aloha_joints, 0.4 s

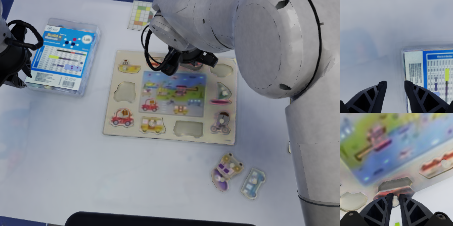R joints 22 -106 -72 -72 45 -6 35, 490 -26 48, 19 -10 -98, 50 86 1, 10. L joints -46 -60 92 -99 129 3 37, 379 333 104, 0 0 -100, 98 -18 0, 24. Camera 81 -4 794, 33 2 -94, 7 -100 0
[-0.799, -1.047, 1.607, -1.720, 2.250, 0.058, 0.642, 0.29, 0.381, -1.848, -1.265, -1.249, 0.781, -0.107, 0.606, 0.12]

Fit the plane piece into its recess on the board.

[-0.799, -1.047, 1.607, -1.720, 2.250, 0.058, 0.642, 0.29, 0.359, -1.852, -1.268, -1.229, 0.771, -0.109, 0.603, 0.00]
